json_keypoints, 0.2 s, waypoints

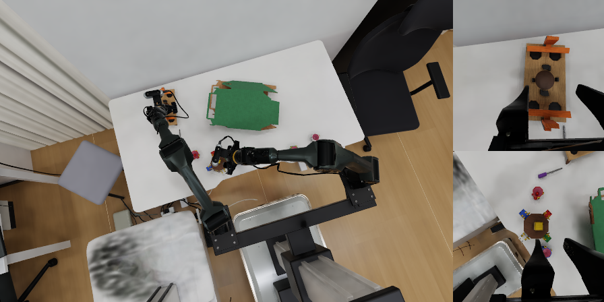R 229 194 165, 22 30 -93, 86 -51 4, 46. L 579 414 77, 50 -5 -87, -11 -99 0, 86. Camera 42 257 1255, 20 -6 -98, -29 -96 0
{"right": {"points": [202.5, 158.5, 276.4, 200.9, 210.8, 163.5, 257.7, 177.3, 166.5]}, "left": {"points": [519.8, 420.4, 181.0, 573.8, 361.0, 77.1, 585.1, 466.8, 76.9]}}

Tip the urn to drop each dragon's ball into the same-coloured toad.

{"right": {"points": [197.6, 171.8, 277.7, 194.6, 226.6, 166.0, 250.0, 191.4, 166.6]}, "left": {"points": [519.8, 420.4, 181.0, 573.8, 361.4, 77.1, 585.1, 466.5, 77.0]}}
